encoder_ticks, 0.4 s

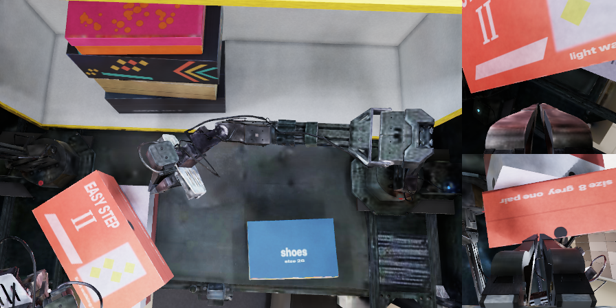R joints -5 21 -7 66 40 -71, -77 144 229, -53 72 -45, -84 -52 15, 0. L joints -68 6 -6 6 118 -85, -261 350 252, 47 6 -88, -84 -27 -47, 0. Camera -147 -29 989, 20 1 -98, 4 -100 0
1987,2288,1963,2798,2500,1235,0,1269,2116,1975,2121,3387,1085,0

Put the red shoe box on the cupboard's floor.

2021,2340,1944,2869,2488,1185,0,1198,2220,1959,2221,3427,988,0
